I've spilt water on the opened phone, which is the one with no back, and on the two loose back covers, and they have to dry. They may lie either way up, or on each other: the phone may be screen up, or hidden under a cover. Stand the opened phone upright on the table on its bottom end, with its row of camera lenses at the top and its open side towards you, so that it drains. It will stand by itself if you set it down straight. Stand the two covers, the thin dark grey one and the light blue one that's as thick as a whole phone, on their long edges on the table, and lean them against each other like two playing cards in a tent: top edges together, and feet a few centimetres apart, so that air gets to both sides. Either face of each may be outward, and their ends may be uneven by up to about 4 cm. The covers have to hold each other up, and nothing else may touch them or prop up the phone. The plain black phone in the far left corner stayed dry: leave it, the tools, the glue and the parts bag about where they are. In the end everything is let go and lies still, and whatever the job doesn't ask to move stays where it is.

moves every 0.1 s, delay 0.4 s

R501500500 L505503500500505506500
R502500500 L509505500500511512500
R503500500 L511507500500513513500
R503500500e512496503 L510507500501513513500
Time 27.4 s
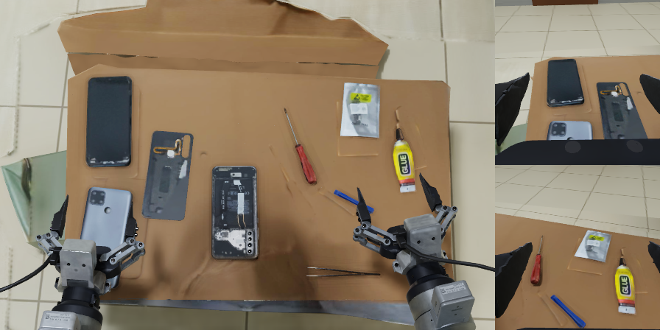C573 R556767330480528594598500521092e594738171 L450766322507530595600501492093e436738160

R503500500e514496503 L511507500500513514500
L510507500500513514500
R501501500 L511506500501513513500
R502501500 L510508500500513513500
R503501500 L510507500500513514500
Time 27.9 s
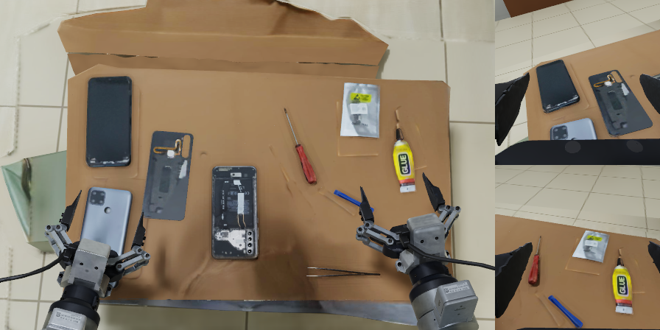C573 R557767330480528594598500521092e596738171 L455769321520533592593524471093e424735163

R503500500 L510506500501513514500
R503500500 L511507499500513513500
R503500500 L510507500500512513500
R503500500e507497501 L510506500500512514500
R503500500e507498502 L511507500500513514500
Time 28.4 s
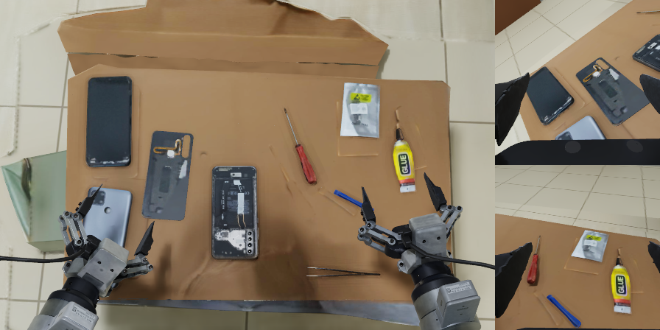C573 R558767330480528594598500521092e597737172 L461773321533539586574546451093e409731171

R502501500 L511506500501513513500
R502501500 L510506500501513513500
R503501500 L510507500500513514500
R503501500 L510506501500513514500
R503501500 L511505500501513513500
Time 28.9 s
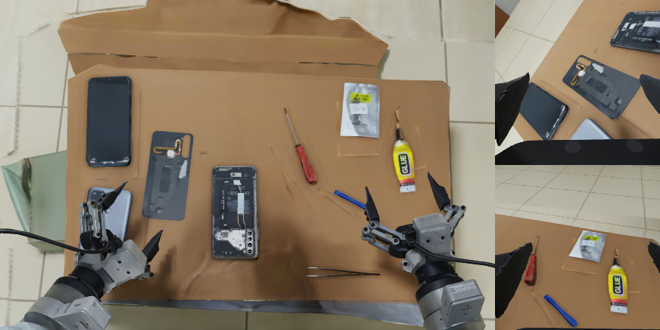C573 R559767330480528594598500521092e599736172 L466776321541547578550560438093e399728180

R503500500 L510505500501513513500
R503500500 L510507500500513514500
R503500500 L510506501501513514500
R503500500 L510505501501512513500
R503501500 L510506500500512513500
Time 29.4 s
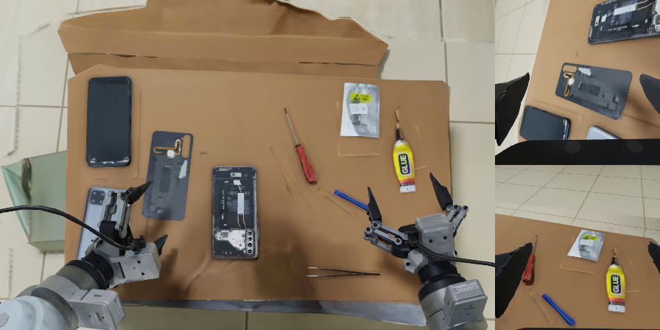C573 R560767330480528594598500521092e599736172 L472780320546559567514569429093e391725193

R503501500 L511505500500513513500
R503501500 L511505501501513513500
R503500501 L511505501501513513500
R503500500 L511506500500513513500
R503500500 L511505501501513513500
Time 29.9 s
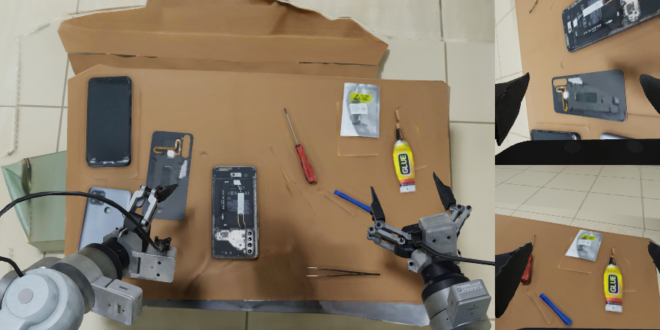C573 R561767331480528594598500521092e600736172 L477784319544570556479569430093e388726206

R503500500 L512505501501513513500
R503500500 L512506501500513513500
R503501500 L512505501501513513500
R503501500 L511505501501512513500
R503501500 L511506500500513513500
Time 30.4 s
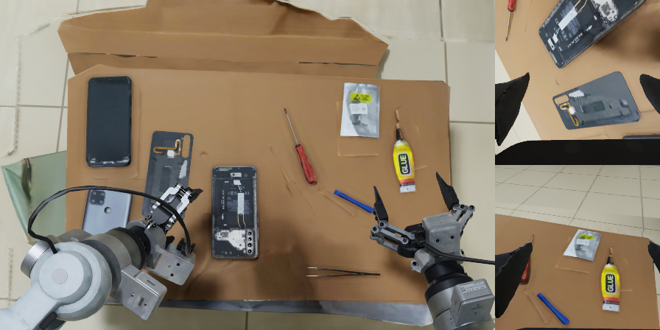C573 R562767331480528594598500521092e600735172 L482787319537580547446559440093e391730220

R503500500 L511506501500513513500
R503500500 L511506501501512513500
R503500501 L512506500501513513500
R503500501 L511506500500513513500e511496534
R503500500 L510506501500513513500e511493536
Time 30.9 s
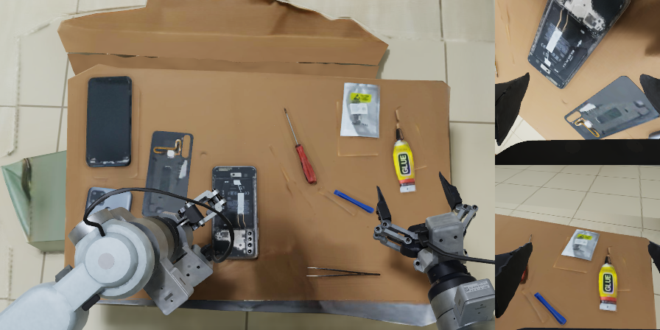C573 R563767331480528594598500521092e601735172 L486791319526588539421543456093e397734235

R503500500 L510506502501513514500
R503501500 L510506501501512513500
R503501500 L509505500500510510500e510490529
R503500500 L506504501500508508500e506485528
R502500500 L504503502501507508500
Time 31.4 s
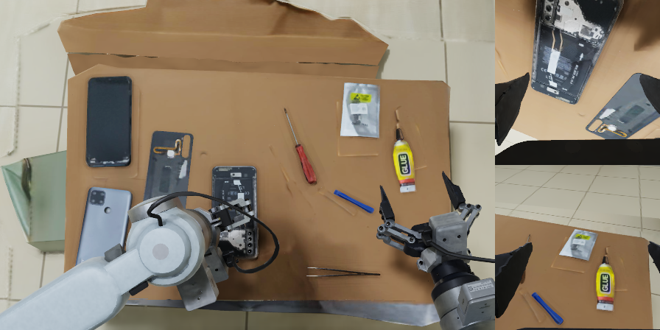C573 R565767331480528594598500521092e601735172 L491794319512593536405521478093e403734250

R502500500 L506504500500508508500
L507504500500508508500e510486526
L505502501500505506500e505481526
L501500502501502503500
hold
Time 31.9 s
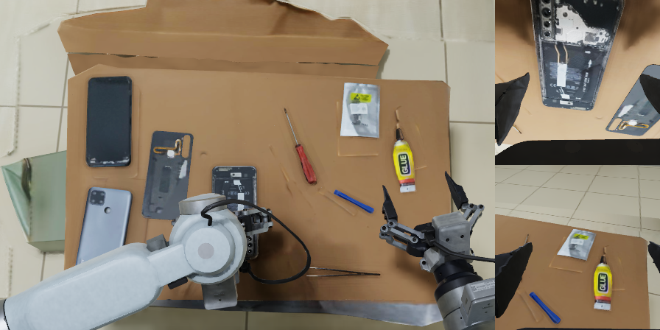C573 R565767331480528594598500521092e601734172 L495796319503594535401506492093e409731261

hold
hold
hold
L501503500
L501506501
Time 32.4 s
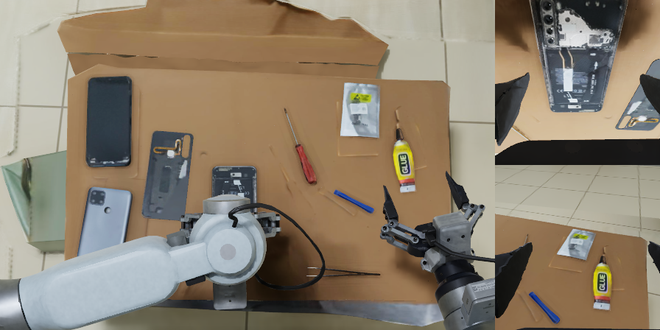C573 R566767331480528594598500521092e602734172 L496796319499594535400500498093e411726269

L502507500e499488511
L502508499e499484514
L500506502
L499506501
L501506501e501490510
L502507500e502487512
L500505501
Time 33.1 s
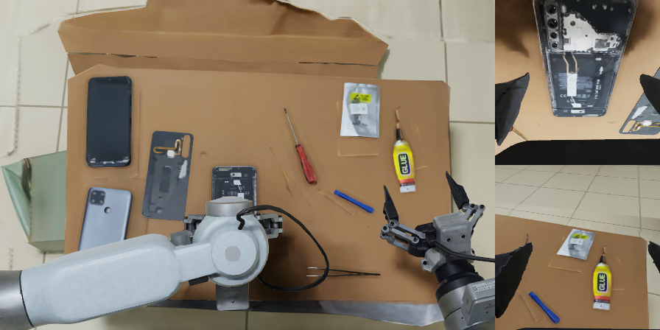C573 R566767331480528594598500521092e602734172 L497799319499594535400500498093e411723272

L500506500
L501507500e503492508
L501507500e503489510
L500505501
L500506501
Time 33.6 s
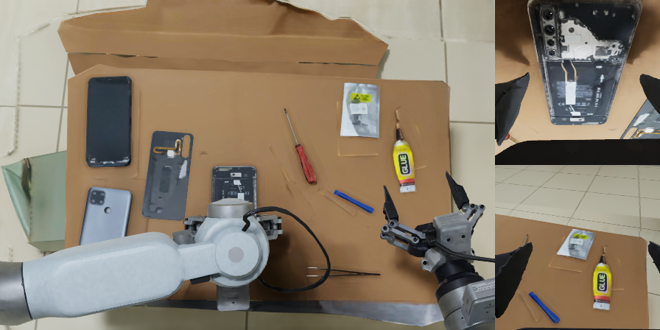C573 R566767331480528594598500521092e602734172 L497802320499594535400500498093e411719275

L501507500
L500507499e503491508
L501507498e503488510
L500500500
L500500500500500500500
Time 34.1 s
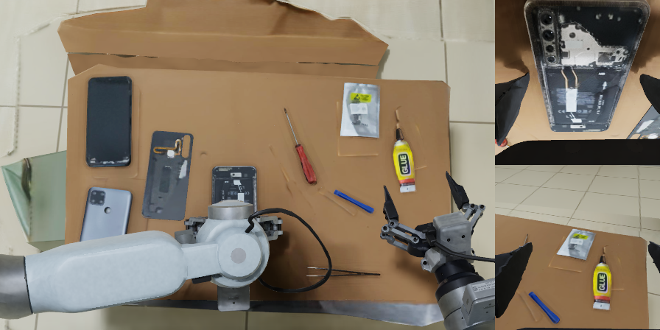C573 R566767331480528594598500521092e602734172 L497805320499593536400500498093e411717277

hold
hold
hold
hold
L499498499
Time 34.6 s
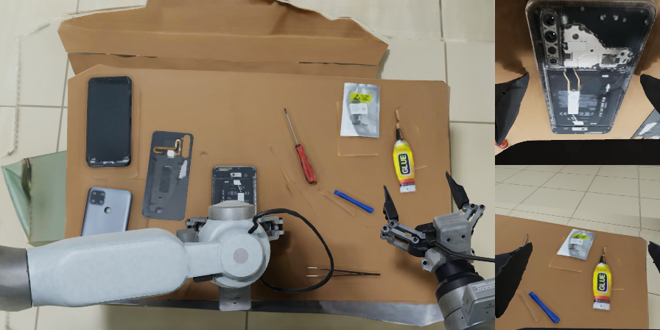C573 R566767331480528594598500521092e602734172 L498805320499593536400500498093e412714279

L498495499499500501500
L499496500499500501464
L501496503500500500464e501493505
L501498501500500500472e501494504
L498501501500500501484
L499501501500500500484
L499500501500500500484
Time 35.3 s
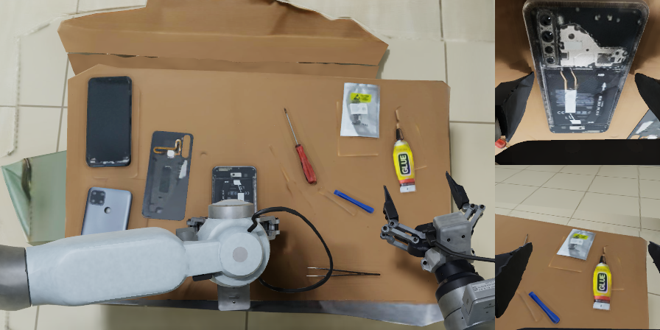C573 R566767331480528594598500521092e602734172 L498804320499594535400500498074e412713280

L499500500
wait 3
L499487501499498498490
L499473502499496496490
L502472506499493490490
L504481506498490485490e478487489
L501487506497488485490e478490486
L501485507497489486490
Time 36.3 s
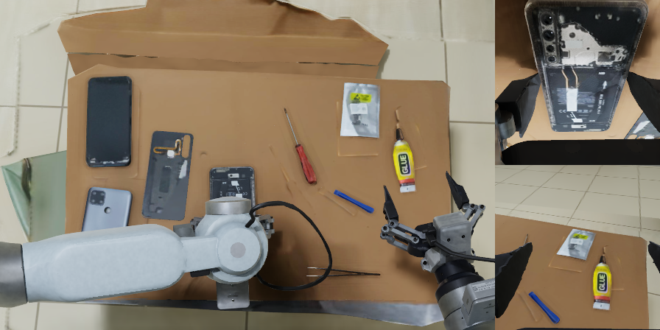C573 R566767331480528594598500521092e602734172 L496800320500594533400501495074e409711279

L502485506497488485490
L501487505497488485490
L502487505497488485490
L501486506497487486490
L501486505497487486490
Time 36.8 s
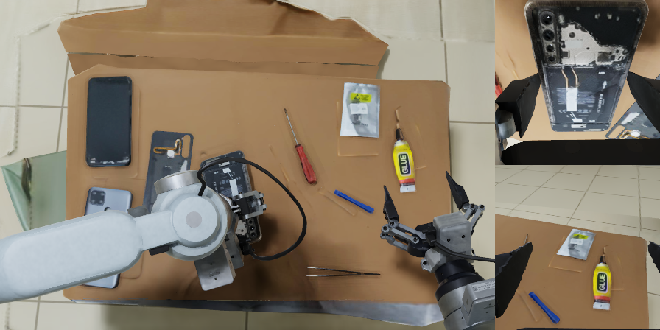C573 R566767331480528594598500521092e602734172 L497793323518594530407527473074e399707272

L502486505497487486490
L501486506497487486490
L501486507497487487490
L500487507497486487490
L501486507497486487490
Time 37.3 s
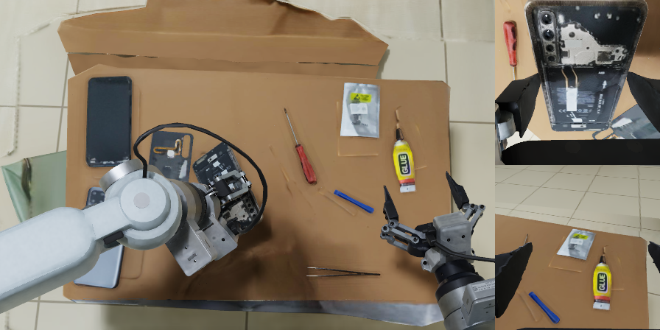C573 R566767331480528594598500521092e602734172 L497787325535589530426546451074e391708262

L500487508497486487490
L501487509497486487490
L500488509497486488490
L500488510497486488490
L499489510497486488490e498511484
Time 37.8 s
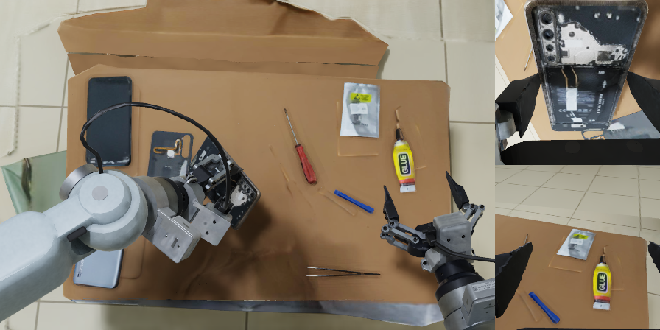C573 R566767331480528594598500521092e602734172 L496781329547581535454557431074e387709253

L498490511498485488490e499512484
L499491511498485488490
L499491511497485489490
L499492513497485489490
L500492513498485489490
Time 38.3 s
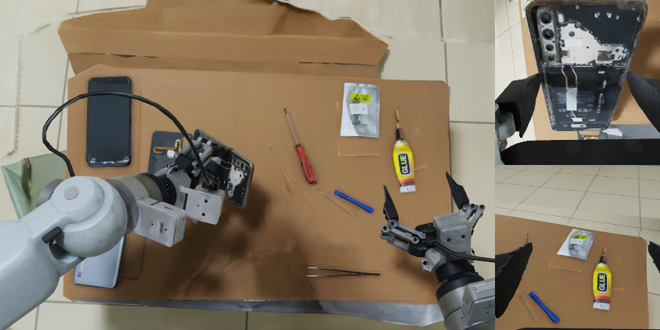C573 R566767331480528594598500521092e602734172 L495777335553572545488558420074e385713245

L500494513498485489490
L500494513498485489490
L500494514499485489490
L499496514499484489490
L498497514498484489490
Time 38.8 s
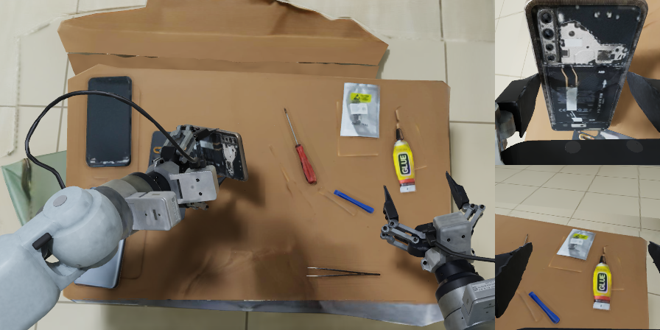C573 R566767331480528594598500521092e602734172 L493774342552564556523553418074e386719240

L498496514499484489490
L498495516500484490490
L499497514499484490490
L498496515500484489490
L498497515500484489490e518519497
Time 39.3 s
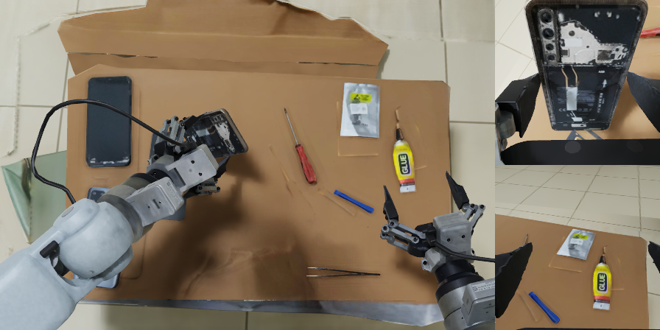C573 R566767331480528594598500521092e602734172 L492773349546557568553544427074e391727235

L497498516500483490490e519518499
L498496516501484490490
L499497514502484490490
L496497516502483490490
L498497516502484489490e527518501
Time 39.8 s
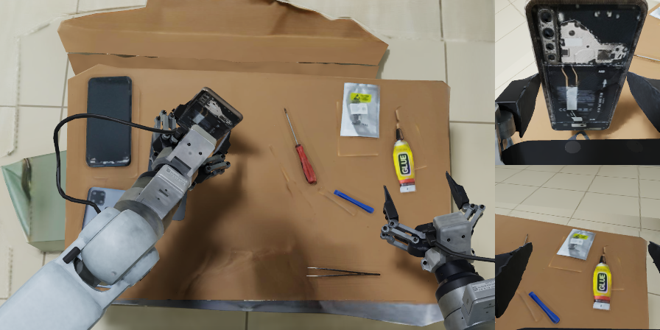C573 R566767331480528594598500521092e602734172 L490772357533551580579531447074e401739232

L496497516503484490490e525514504
L496497516504484491490
L498497516504484490490
L496500516504484490490
L495500515504485491490
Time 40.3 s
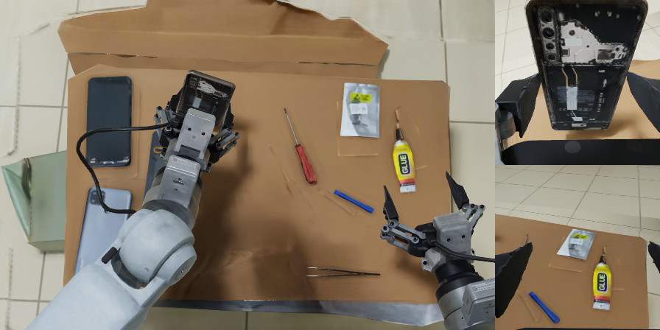C573 R566767331480528594598500521092e602734172 L487771366513543589596516478074e417750231

L497501509502490494490e515504508
L499504504501496498490e501499507
L500503503
L500505502501499499490
L500504502
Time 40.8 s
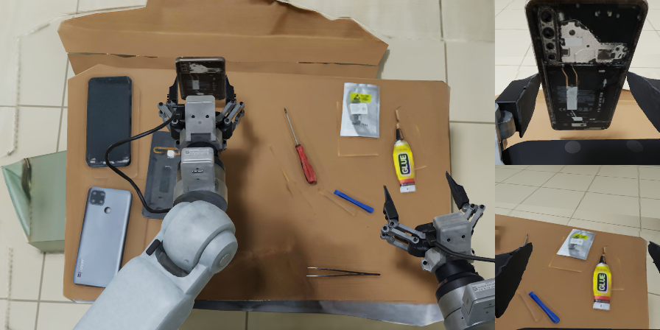C573 R566767331480528594598500521092e602734172 L485772373497536593600501503074e431757232

L501505501
L501505501e497498504
L502504500e497498505
hold
L500496502
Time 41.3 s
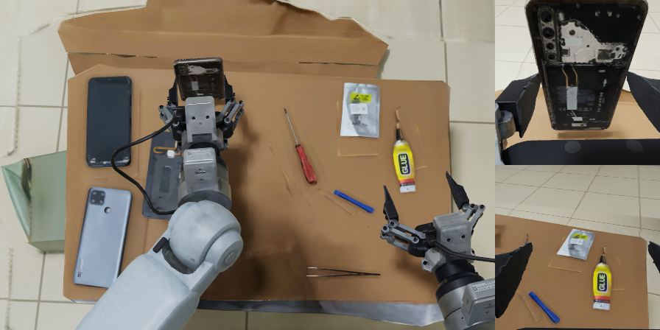C573 R566767331480528594598500521092e602734172 L485775374494535593600500506074e432757233

L500495502
L500495502
L500496501
L500497501
L500498501
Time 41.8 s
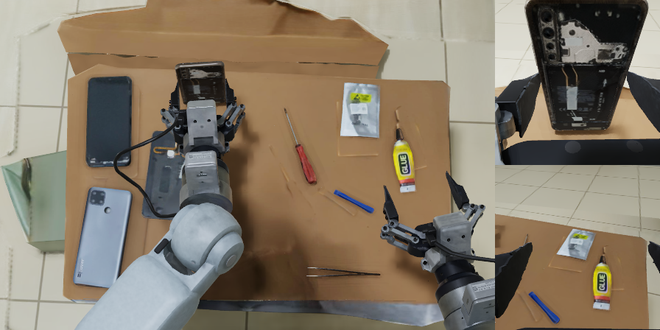C573 R566767331480528594598500521092e602734172 L485777374495536593600500506074e431756234

hold
hold
hold
L500502500
L500506500500499501490
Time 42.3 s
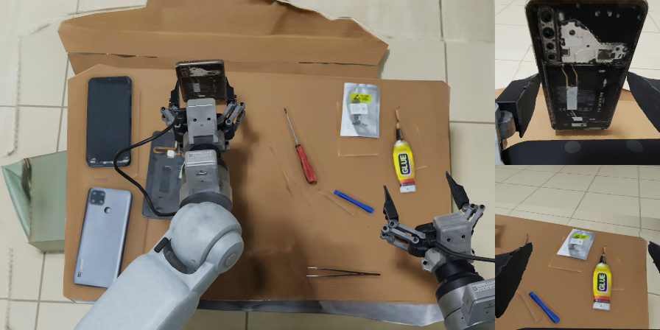C573 R566767331480528594598500521092e602734172 L485776374495535593600500506074e431756234

L500506499
L502507499
L501507499
L502508499e495498503
L502508499e495497504
L500506500
L499507500
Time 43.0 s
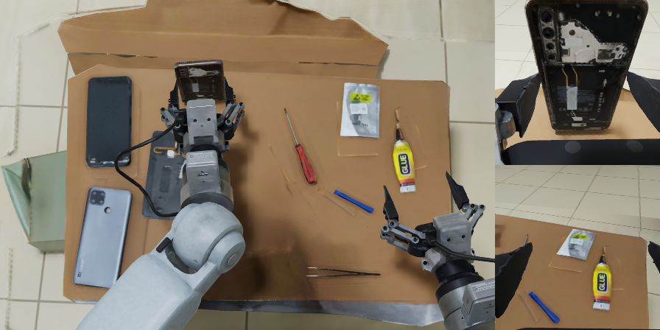C573 R566767331480528594598500521092e602734172 L485778374493535594600500507074e431756234

L500507499
L500508499
L500508498
L500500500500500500490
hold
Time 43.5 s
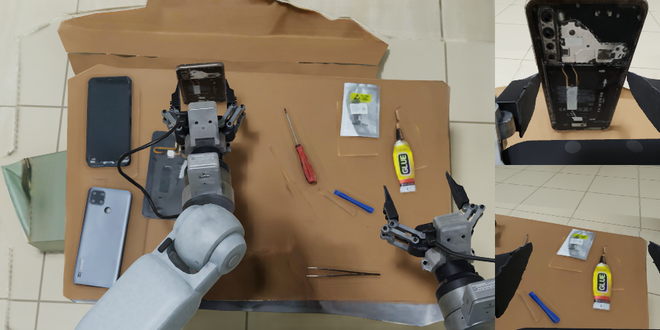C573 R566767331480528594598500521092e602734172 L485780374493534594600500507074e430756235

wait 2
L500501500500500500519
L500501500500500500519
L500501500500500500516
L500501499500500500506
hold
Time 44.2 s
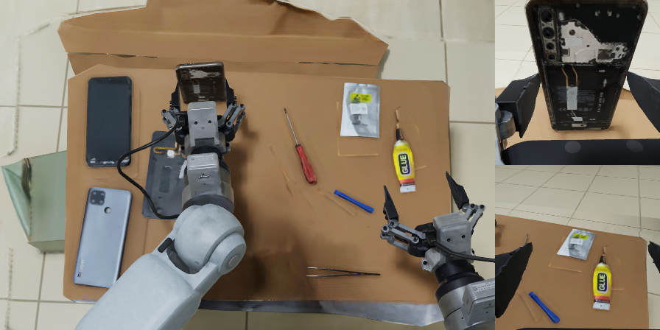C573 R566767331480528594598500521092e602734172 L485780375493534594600500507075e430756235

hold
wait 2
R493501497495494501460 L501499486
R485502493490487502460 L502497472
R485498493490485502460 L499499465496501500500
R485497494491486502471 L494500464493502500500
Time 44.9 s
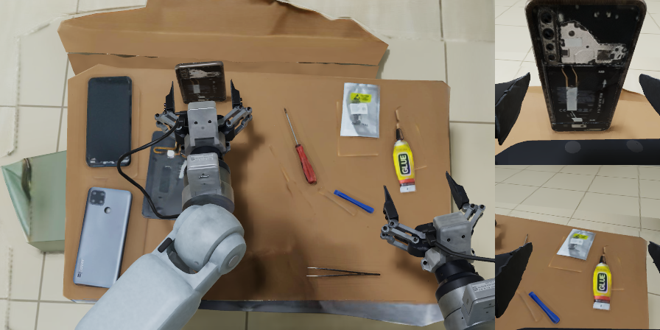C573 R566767331480528594598500521092e604734173 L485779375493534594600500507092e429756234

R492498497495492501483 L493497479496501500500
R492498497495492501492 L488500482494502500500
R487501494491488502500 L481506477489502500500
R492499498494491500500e528488522 L482503481491502500500
R492500497494491500500e530485524 L484502481491502500500
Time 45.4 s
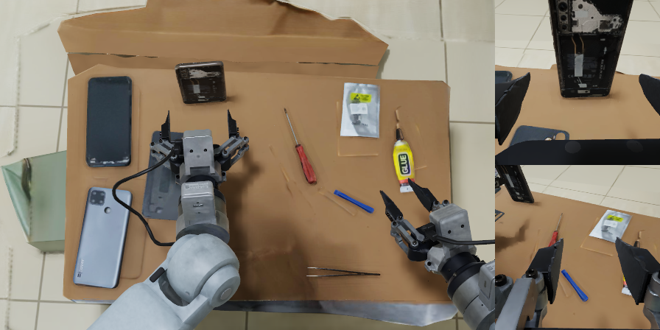C573 R558768327459541582591509541038e615730179 L483779360494539592600500506092e424755226

R486502492491488502500 L479506476488502500500
R491501496494491501500 L483503481491502500500
R492502497494491501500e527481529 L483502482491502500500e471482502
R487503493491488502500e534473538 L479506476488503500500e465476504
R492502496493491500500 L481500484492502502500
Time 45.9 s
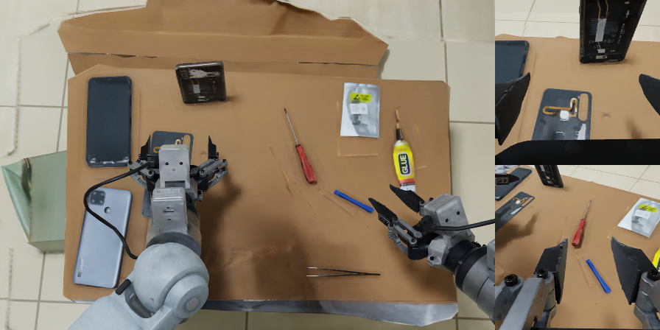C573 R551769323443551564580520556037e627725190 L474784349498558582600501502092e415751221

R491503495493491500500 L484501483492502501500
R486503493491488502500e522475540 L481507476488503500500e470474502
R492502497493491501500e522471538 L480504482491502501500e469472507
R494504496493491500500 L481501484492502502500
R487503492491488502500 L482507476488503500500
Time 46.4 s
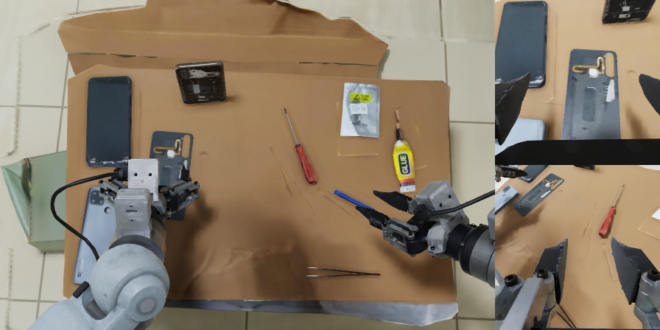C573 R545769320431556546569530566037e638717205 L466787339501572570600501497092e403742219

R491501497494491501500e506489532 L482504483491502501500e476472505
R492502498494492501500e505490531 L482506483491502501500e475468508
R491503495492490501500 L482507481490502501500
R491502497493491501500 L482507483491502501500
R494501501497496501500e500496518 L489503492496501501500e487478507
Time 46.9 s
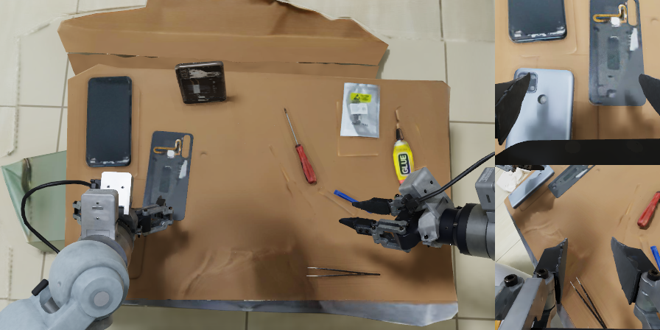C573 R540770317423558526556542572037e643711221 L457790328503583556600500494092e392732219

R495501500497496501500e502491517 L490504494496501501500
R497502497496495500500 L493506490494501500500
R496501498497496500500 L490505492495501500500e490481506
R495501498497496501500 L491504494497501501500e490479508
R496501499497497501500e501492514 L491503495497500501500
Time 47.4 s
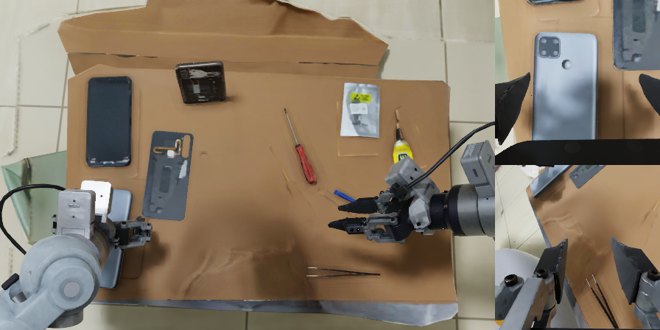C573 R535770314419558508544551574037e643709233 L450793320504590543600500490092e383718222

R497501500498498500500e502488514 L495503494497501500500
R499502499499497499500 L494503496497501501500
R497501498498497500500 L494503496e494483509
R497501499498498501500 L495503496498500500500e492480510
R498500500e501492508 L495501498
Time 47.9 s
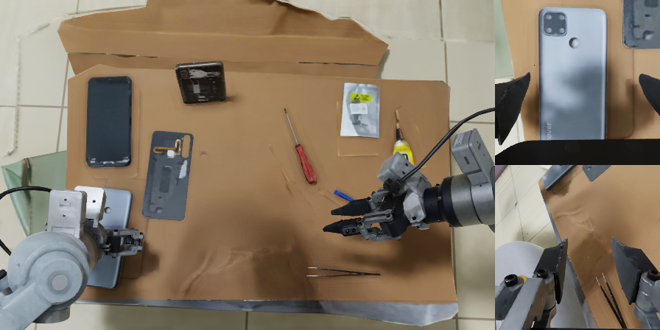C573 R533770313418558500539555574037e643708240 L446795316505593536599499489092e379711224

Re502491506 L498501500
hold
hold
hold
hold
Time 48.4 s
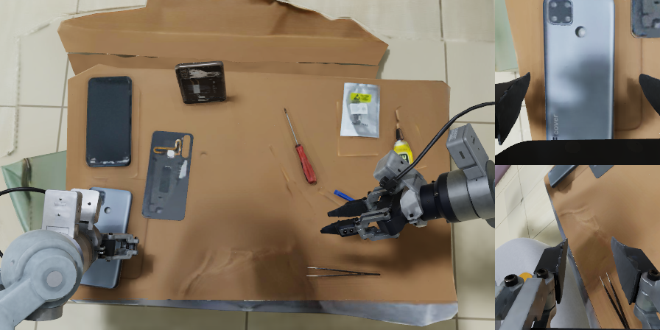C573 R532770313418557496536557574037e643707243 L445796315505594533599499488092e377707226

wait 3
L500502502
L500504504
L501504504
L502505503e499493511
L502506504e499491513
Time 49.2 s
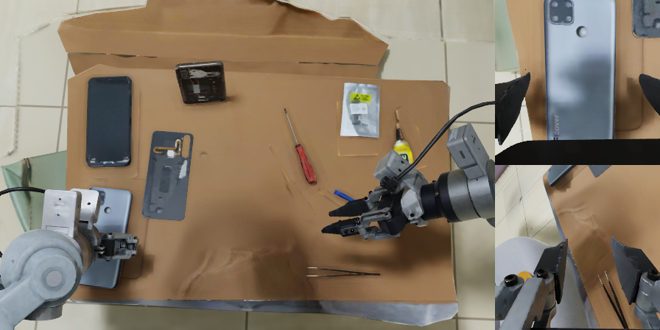C573 R532771313418557496536557574037e643706243 L444797315504594533599499489092e377707227

L499504503
L499505503
L501506504
L502506503e500496509
L502506501e499493510
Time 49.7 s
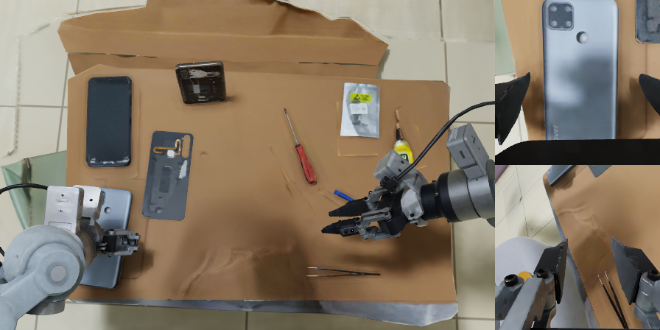C573 R532771313418557496536557574037e643706243 L444799317504594533599499489092e377705230

L500506500
L499506500
L500506500
L502507499
L502507498e500495508
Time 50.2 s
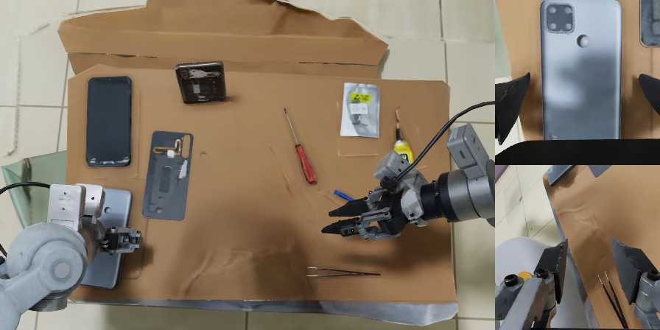C573 R532771313418557496536557574037e643706243 L445802318505594533599499488092e378704233

L502506498e500493509
L500504501
L500506500
L500500500
L500500500
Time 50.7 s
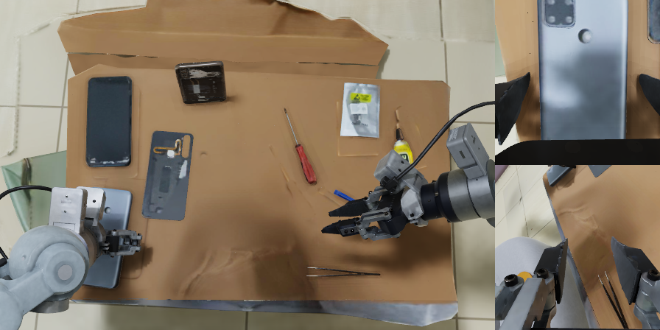C573 R532771313418557496536557574037e643706243 L445805318505594533599499489092e378704234

hold
hold
hold
hold
L501498500
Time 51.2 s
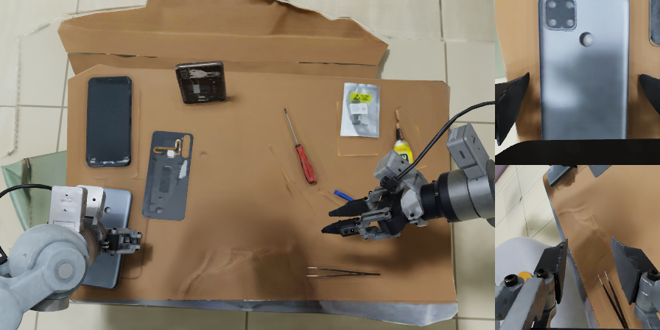C573 R532771313418557496536557574037e643706243 L444805319505594533599499489093e378703235

L501495500
L501496500501499500465
L501497501501499500465
L500499499500500500473
L499500499500500500484
L500500499500500500484
L500500499500500500484
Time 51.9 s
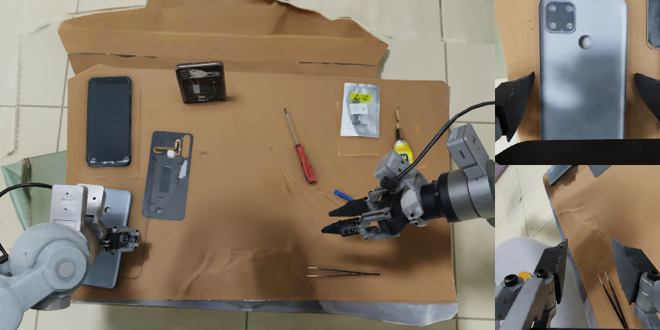C573 R532771313418557496536557574037e643706243 L445804319505594534599499489074e377702235

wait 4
L503486499501502501490
L505473500503505501490
L514472504507511502490
Re503489506 L518480503509514504490
Re503486507 L523486498508516504490
R502502500 L522486499509516504490e498490503
L521487499509516504490e498489505
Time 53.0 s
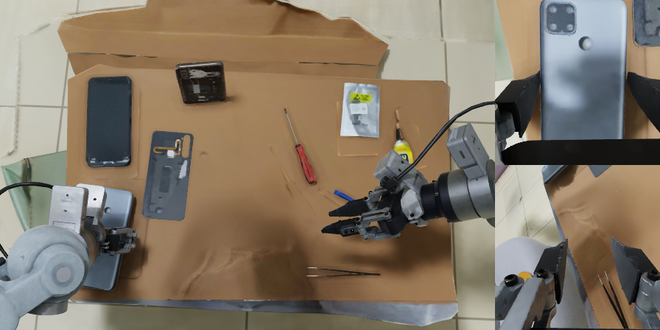C573 R532771313418557496536557574037e643706243 L446798319504593536599502484074e377700234

L521488500509516504490
Re502488506 L522490499509515504490
Re503487507 L522491499509515504490
L524493498508516504490
L524494498508516504490
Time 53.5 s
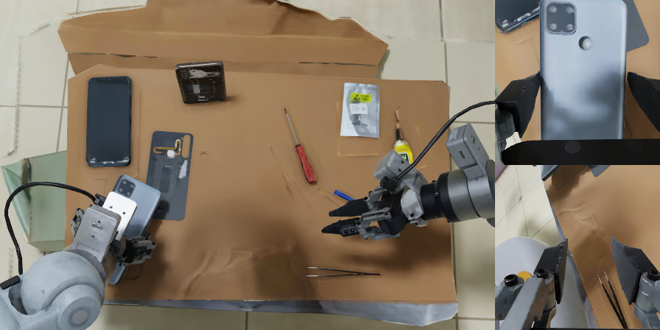C573 R532771312418557496536557574037e644703245 L457790319510585551588516456074e376697235

L525494500509516504490e502496511
L525495500509516504490e502496514
Re502489506 L525496500509516504490
Re502489506 L525496499509515504490
L524496500509515504490
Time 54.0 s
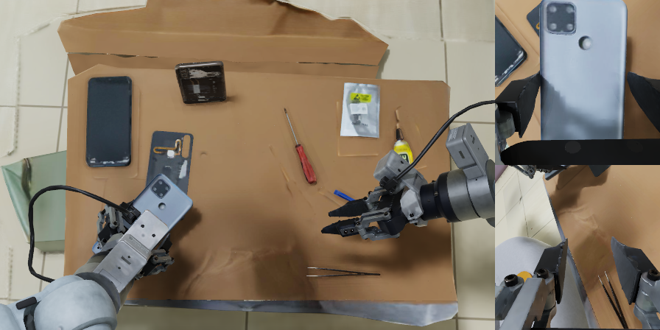C573 R532771312418557496536557574037e644700246 L468786318519577561570532437074e376697236

L524496501509516505490
L522497501509515505490
L523496501509515504490
L523497501509516504490
Re501491505 L522496502509515505490e505496517
